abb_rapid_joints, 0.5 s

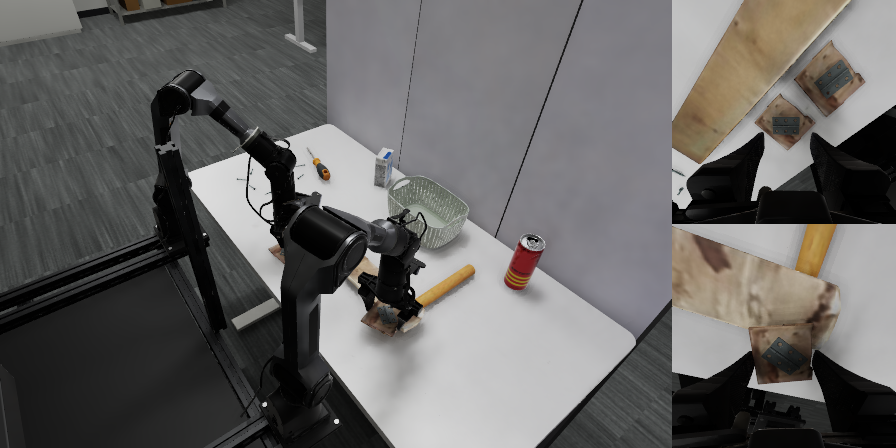R joints 14 94 -48 0 49 -4, 251 -240 64, -2 1 -100, 30 -95 -2, 72. L joints -46 99 -53 2 47 0, 204 97 60, 0 0 -100, -70 -72 0, 58. Camera -171 -643 840, 43 61 -67, 82 -58 1
T_ROB_R: MoveAbsJ [14.0,93.9,-47.5,-0.2,48.6,-4.1], vmax, fine, tool0;
T_ROB_R: g_MoveTo 72.3;
T_ROB_L: MoveAbsJ [-46.1,99.1,-52.9,2.4,46.8,0.0], vmax, fine, tool0;
T_ROB_L: g_MoveTo 57.6;

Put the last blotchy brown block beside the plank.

T_ROB_R: MoveAbsJ [31.5,95.3,-48.2,-1.1,47.6,23.8], vmax, fine, tool0;
T_ROB_R: g_MoveTo 61.5;
T_ROB_L: g_MoveTo 57.1;
